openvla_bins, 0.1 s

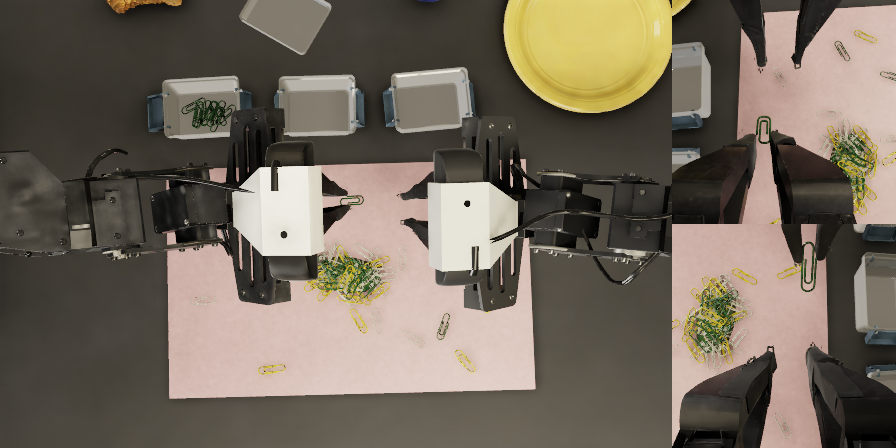R 67 -13 710, -66 -5 75, -2 -100 -8, 18. L 2 -19 700, 73 -6 68, 3 100 6, 7. Camera 862, -2 -7 -100

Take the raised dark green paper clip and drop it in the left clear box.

132 130 132 129 134 123 74 122 124 131 127 125 124 14
